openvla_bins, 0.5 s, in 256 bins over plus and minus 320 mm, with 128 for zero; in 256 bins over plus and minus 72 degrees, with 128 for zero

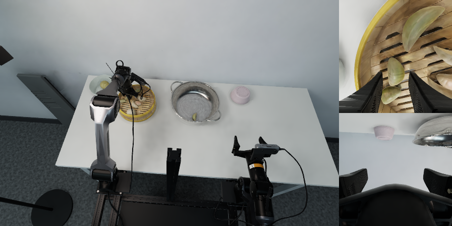R 342 115 863, 6 -70 71, -100 -3 6, 99. L -241 -99 1140, -11 43 90, 83 54 -16, 34. Camera 981, 1 -52 -86

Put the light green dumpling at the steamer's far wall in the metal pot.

128 128 128 128 128 128 255 128 130 130 127 128 128 30
